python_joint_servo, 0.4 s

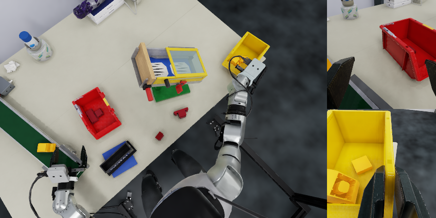R joints -26 -47 -42 45 32 23 -31, 223 -557 66, 23 -91 -36, -97 -24 -1, 10. L joints -21 38 12 1 -24 21 -42, 366 195 116, 83 -53 -16, -54 -84 -4, 82. Camera 136 -33 823, 21 -16 -96, -60 -80 0
right.servo_j([-0.449, -0.816, -0.730, 0.783, 0.555, 0.394, -0.534])
right.gripper.move(0.010)
left.servo_j([-0.368, 0.663, 0.216, 0.022, -0.428, 0.368, -0.738])
left.gripper.move(0.082)

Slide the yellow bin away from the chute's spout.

right.servo_j([-0.481, -0.816, -0.704, 0.883, 0.515, 0.294, -0.516])
right.gripper.move(0.000)
